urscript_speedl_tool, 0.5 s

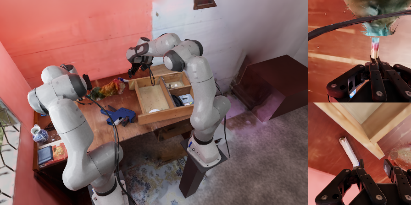R -177 956 1170, -35 94 2, -48 -16 -86, 44. L -542 1009 957, -9 98 18, 42 20 -89, 4. Camera 1094, 0 74 67, 100 0 0

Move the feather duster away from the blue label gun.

speedl(in_tool([0.001, -0.001, 0.000, 0.00, 0.00, 0.00]), a=5) # right
rq_move(127) # right
speedl(in_tool([-0.002, 0.000, -0.002, 0.00, 0.00, 0.00]), a=5) # left
rq_move(254) # left
